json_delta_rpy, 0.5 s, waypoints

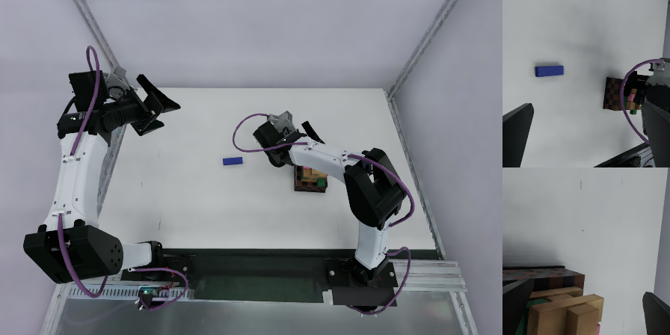R 381 -171 117, 69 -56 -47, -2 -66 75, 92. L 366 264 299, 75 -42 -51, 11 -68 72, 92. Camera -103 13 852, 48 2 -88, 2 -100 -1

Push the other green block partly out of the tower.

{"right": {"position": {"x": -22.9, "y": 3.3, "z": 1.3}, "rotation": {"roll": -5.5, "pitch": 5.4, "yaw": 3.1}}, "left": {"position": {"x": 0.0, "y": 0.0, "z": 0.2}}}
